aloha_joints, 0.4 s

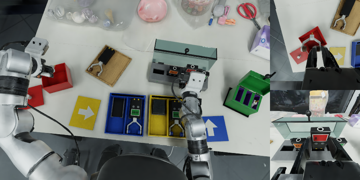R joints -28 -13 9 -4 23 30 -21, 420 -144 92, 97 -4 -22, -4 -100 0, 40. L joints -79 78 -54 36 -39 76 -48, 322 356 134, 33 0 -94, -8 -100 -3, 12. Camera 94 17 692, 34 5 -94, 15 -99 0
[-1.383, 1.353, -0.942, 0.631, -0.682, 1.330, -0.838, 0.15, -0.493, -0.227, 0.148, -0.072, 0.406, 0.519, -0.365, 0.47]

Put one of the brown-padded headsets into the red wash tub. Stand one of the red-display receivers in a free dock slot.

[-1.170, 1.349, -0.799, 0.602, -0.821, 1.228, -0.665, 0.00, -0.491, -0.217, 0.151, -0.022, 0.399, 0.478, -0.350, 0.34]
